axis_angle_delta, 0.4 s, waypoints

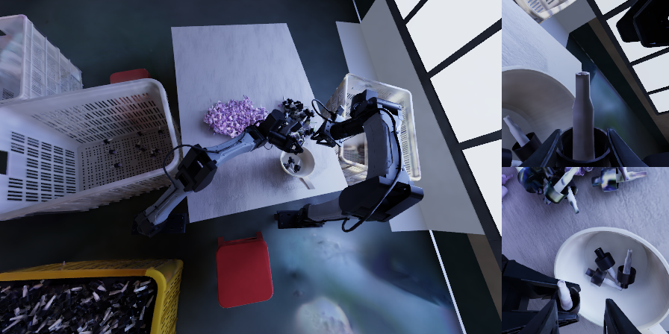R 317 -343 193, 17 32 -93, -39 -84 -36, 32. L 294 -287 137, -30 -91 -28, -55 -7 83, 29. Camera 31 -11 745, 29 -10 -95, -3 -100 9

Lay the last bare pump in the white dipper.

right position: -0.9 2.1 0.6; rotation: 0.70 0.31 0.64 2.9
left rotation: -0.49 -0.85 -0.20 0.2; gripper: 0.0
